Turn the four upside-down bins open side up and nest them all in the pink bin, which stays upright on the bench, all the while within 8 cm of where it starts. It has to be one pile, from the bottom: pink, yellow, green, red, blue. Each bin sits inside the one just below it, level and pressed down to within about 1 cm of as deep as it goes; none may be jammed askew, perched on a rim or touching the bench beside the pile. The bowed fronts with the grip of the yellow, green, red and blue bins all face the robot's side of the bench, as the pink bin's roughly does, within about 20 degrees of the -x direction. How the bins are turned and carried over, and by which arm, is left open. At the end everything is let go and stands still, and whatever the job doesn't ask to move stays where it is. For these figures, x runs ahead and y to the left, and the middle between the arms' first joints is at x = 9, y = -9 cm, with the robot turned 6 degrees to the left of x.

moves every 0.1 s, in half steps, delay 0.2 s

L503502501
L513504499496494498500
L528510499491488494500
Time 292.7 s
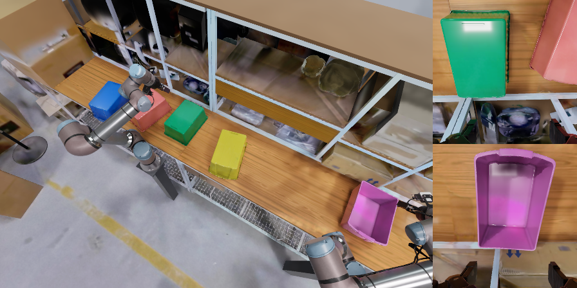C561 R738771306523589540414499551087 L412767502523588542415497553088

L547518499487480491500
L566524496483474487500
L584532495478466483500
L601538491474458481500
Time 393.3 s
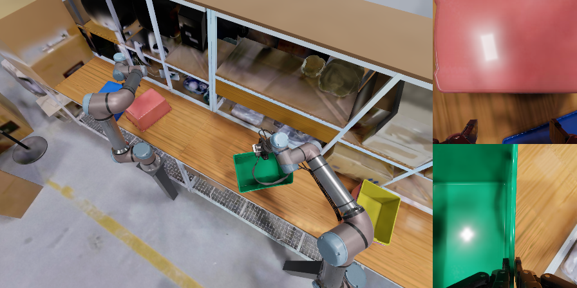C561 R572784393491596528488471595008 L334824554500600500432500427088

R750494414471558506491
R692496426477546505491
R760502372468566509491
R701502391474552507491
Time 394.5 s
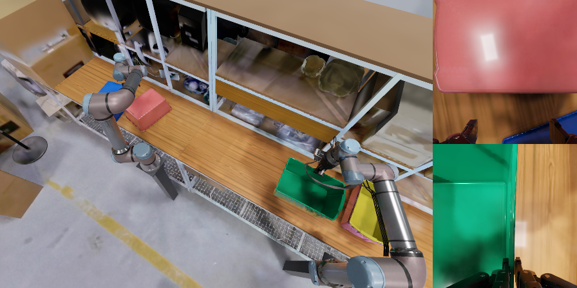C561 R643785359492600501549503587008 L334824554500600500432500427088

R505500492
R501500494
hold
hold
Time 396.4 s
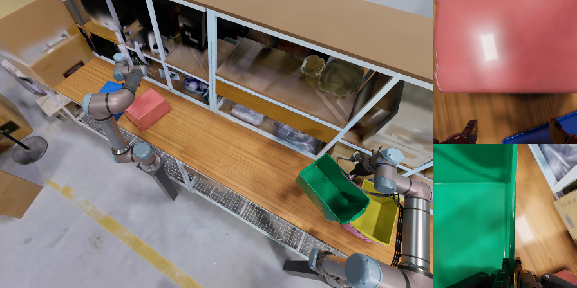C561 R686784350491599506585505552008 L334824554500600500432500427088

R700500379506586501491
R693502360507588503491
R697504336507596503491
R652504367506576501491
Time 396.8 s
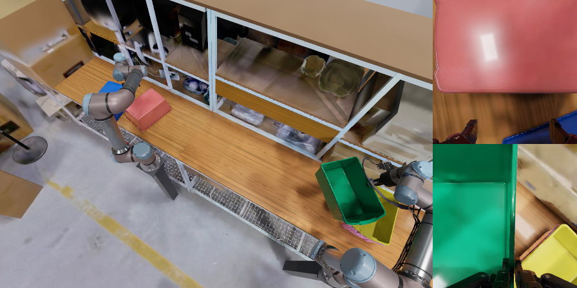C561 R715783336493599511599505514008 L334824554500600500432500427088

R640504358506578501491
R623506357506576501491
R615508352506576501491
R602508358506572501491
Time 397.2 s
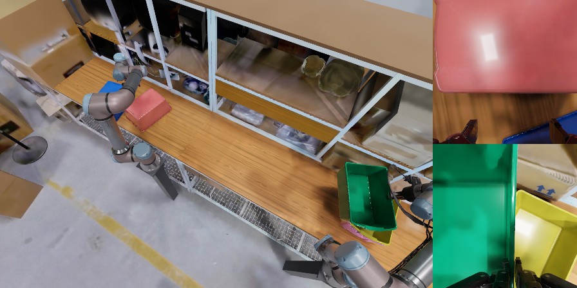C561 R735784318497599515598506479008 L334824554500600500432500427088

R580508376504562500491
R557506407504546500491
R537504439502530499491
R521502466502518499491
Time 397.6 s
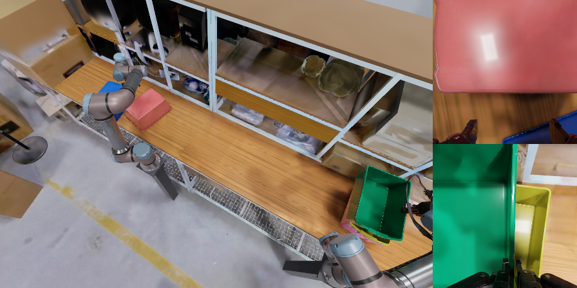C561 R746785302502598517588507452008 L334824554500600500432500427088

R512502481502510499491
R506500491
R504500495
hold
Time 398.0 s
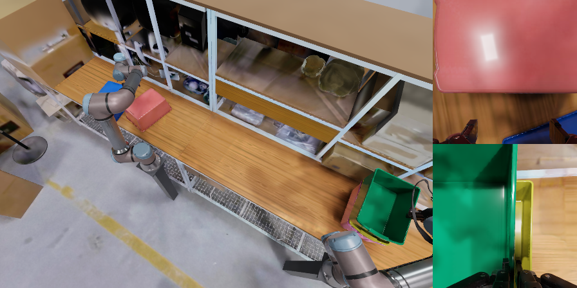C561 R749785297503598518584507447008 L334824554500600500432500427088

hold
hold
hold
hold
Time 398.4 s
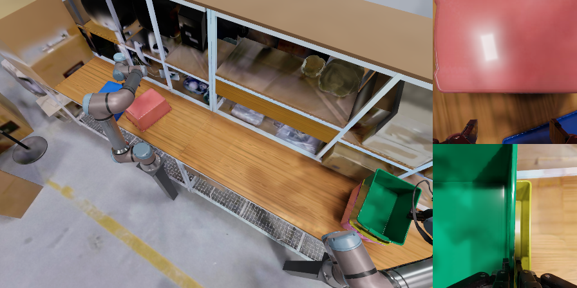C561 R749785297504598518584507446008 L334824554500600500432500427088

hold
R510506501501500502491
R522510501502500503491
R531514500503500505491
R539518499504500507491
R544518498504500507491
R539516499503500505491
R539516499503500505491
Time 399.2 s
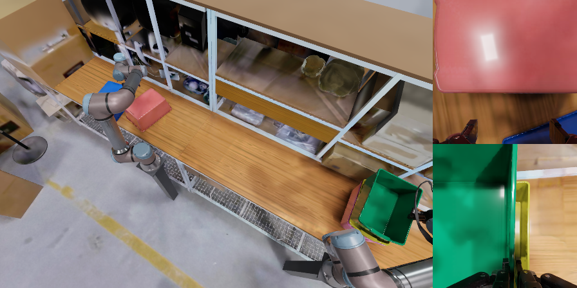C561 R752787297502598519583509446008 L334824554500600500432500427088

R539516499503500505491
R541516498504500507491
R544518498506500506491
R546518497506500506491
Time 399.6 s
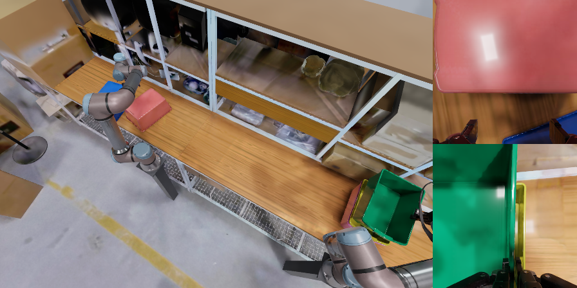C561 R757789297499598521583512446008 L334824554500600500432500427088

R541516498505500504491
R533522496
R525528491
R520536490
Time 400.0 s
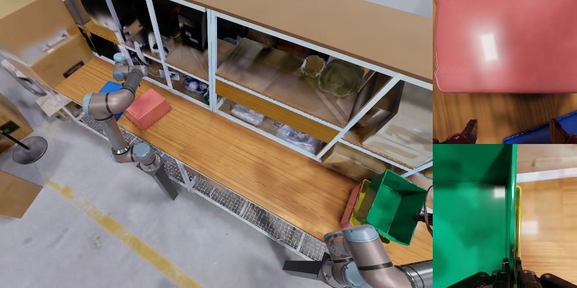C561 R762791297497597523583515446008 L334824554500600500432500427088

R514540489
R506542487
R499544487497500502491
R493546485496500500491
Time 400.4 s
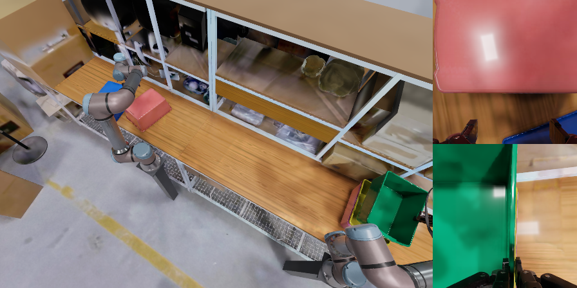C561 R765795295497597524583516446008 L334824554500600500432500427088

R491542486
R493542493493500500491
R496542500490500499491
R498542508488500500491
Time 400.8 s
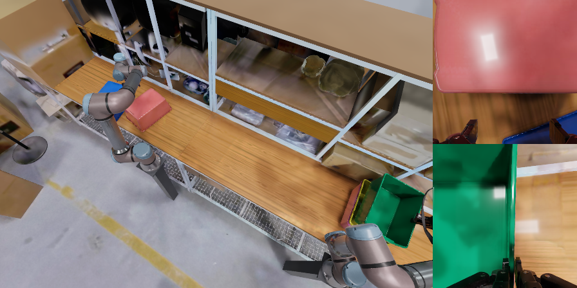C561 R764800294496597522583515446008 L334824554500600500432500427088

R499546513487498501491
R500546514487498501491
R501548516487498501491
R501548516487500501491
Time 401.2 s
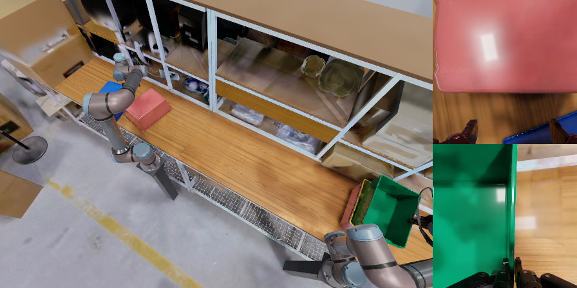C561 R764805294497598518583513445008 L334824554500600500432500427088

R502544515489500502491
R501544513489500502491
R500544512491500501491
R502546511491500501491
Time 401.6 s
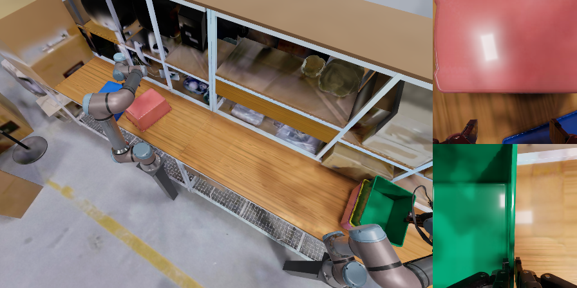C561 R764811296496599513583511445008 L334824554500600500432500427088

R502548511491500501491
R502550511491500501491
R501538509494500501491
R500538507
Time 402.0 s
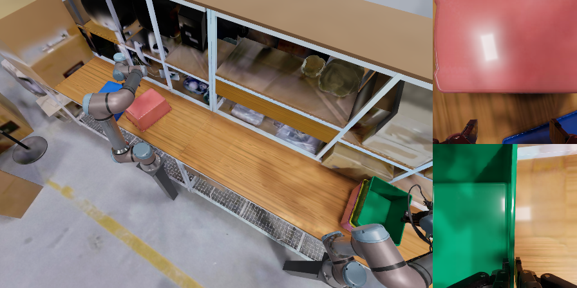C561 R765817298496600509583509444008 L334824554500600500432500427088

R500538504
R499536503
R501534502
R500528500
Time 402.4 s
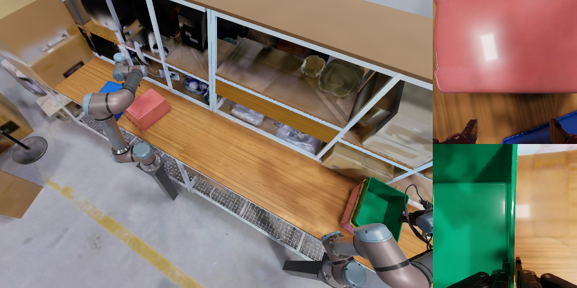C561 R765821298495600508583508444009 L334824554500600500432500427088

R500522500
R500514500500500500523
R500510500500500500523
R500506500500500500523
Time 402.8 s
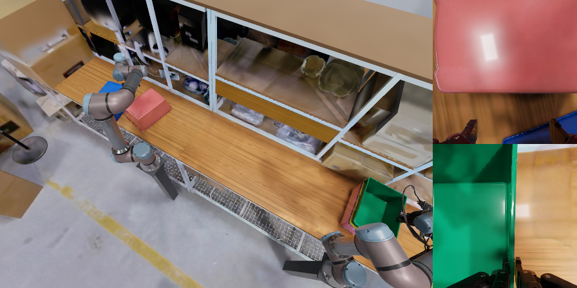C561 R765824299495600507583508444009 L334824554500600500432500427088

R500504500500500500523
R498502501500498500518
hold
hold
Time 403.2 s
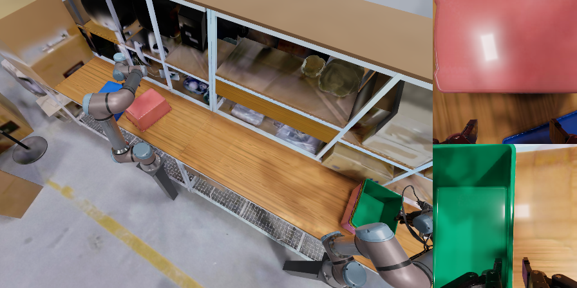C561 R765825299495600508583508444031 L334824554500600500432500427088

hold
hold
hold
hold
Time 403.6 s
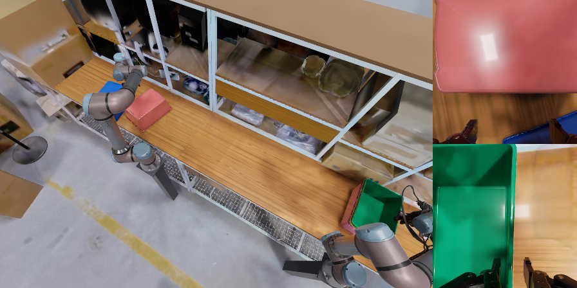C561 R765825299495600508583508445031 L334824554500600500432500427088

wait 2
R502488499
R502476499
R502470499
R502460499500502500537
R502456499500502500537
R502452499500502500537
R502450499500502500537
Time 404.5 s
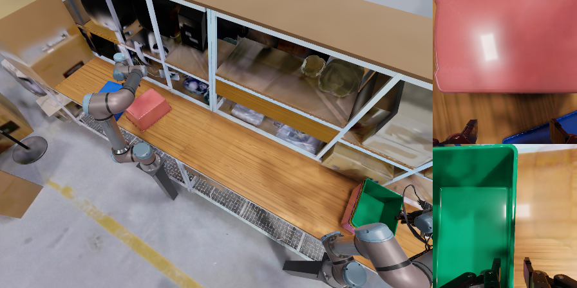C561 R764822299495600507583508445031 L334824554500600500432500427088

R502448499500500500527
R502448499499500498513
R502450499
R502460499
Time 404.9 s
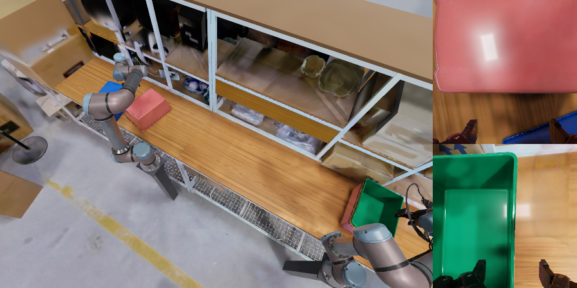C561 R764816299495600507583509445068 L334824554500600500432500427088

R501472502
R501482502
R501490502
R502494499
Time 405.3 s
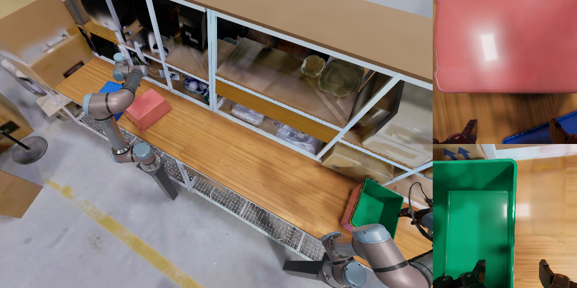C561 R764812299495600507583508445068 L334824554500600500432500427088

R502496499
hold
hold
hold
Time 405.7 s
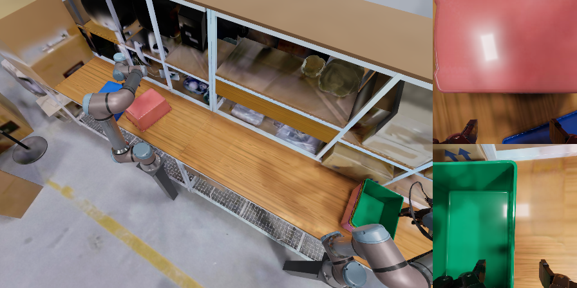C561 R765811299495600507583508445068 L334824554500600500432500427088

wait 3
L500512500
L500524500
L499536498
L500544496
L500548496
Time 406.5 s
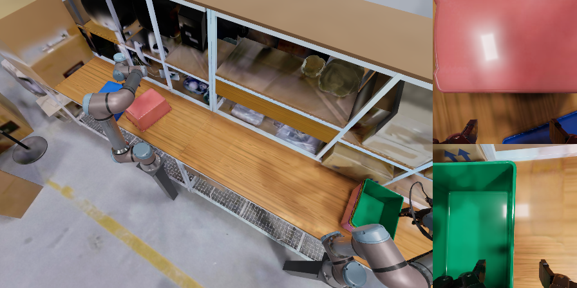C561 R765811299495600507583508445068 L334825554500600500432500427088

L500548496
L500550496
L498550497
L499552498
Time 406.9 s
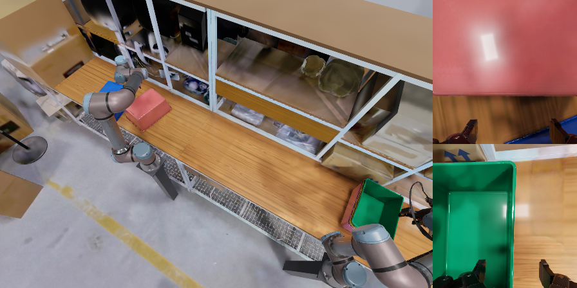C561 R765811299495600507583508445068 L334830554500600500432500427088

L499552498
L499552498
L499552498
L499544498
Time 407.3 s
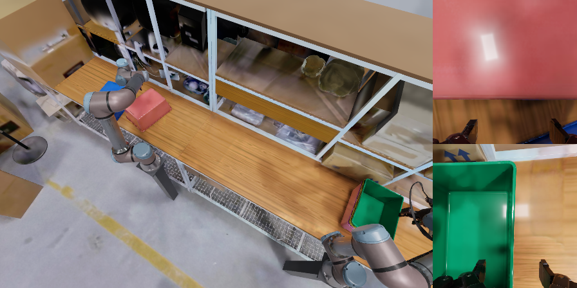C561 R765811299495600507583508445068 L334836554500600500432500427088

L508534490
L517524482
L526516474
L524510478
